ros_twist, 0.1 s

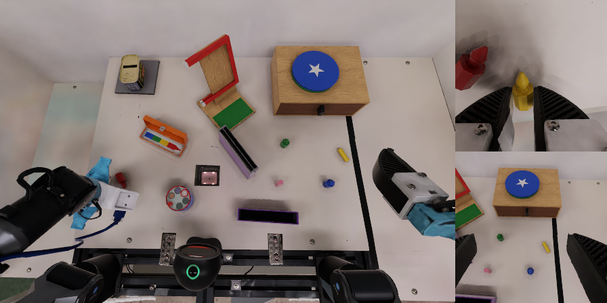R 208 -285 324, 76 1 -64, 3 -100 2, 94. L 191 320 19, 8 34 -94, -97 23 0, 20. Camera 142 -26 585, 28 1 -96, 0 -100 -1

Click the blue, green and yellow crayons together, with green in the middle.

right_twist: {linear: {x: 0.000, y: 0.000, z: 0.000}, angular: {x: 0.00, y: 0.00, z: 0.00}}
right_gripper: {position: 0.094}
left_twist: {linear: {x: 0.001, y: -0.001, z: 0.028}, angular: {x: 0.00, y: 0.00, z: 0.00}}
left_gripper: {position: 0.009}
